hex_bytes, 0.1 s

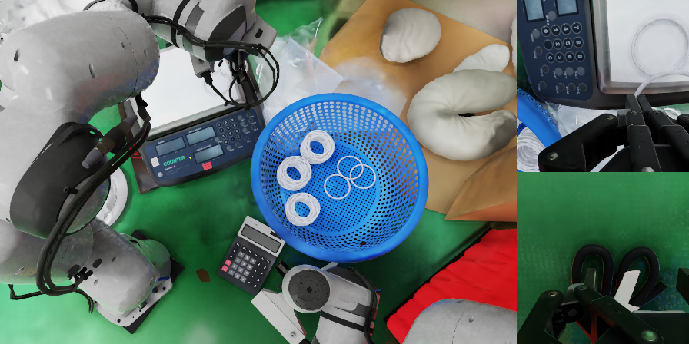R 100 1014 22, 3 100 5, -70 -1 71, 79. L -55 814 517, -3 100 0, -27 -1 96, 5. Camera 1033, 0 95 31, 100 0 0

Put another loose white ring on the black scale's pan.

8008008008008008001C789D9198227FE7F87ABFE8
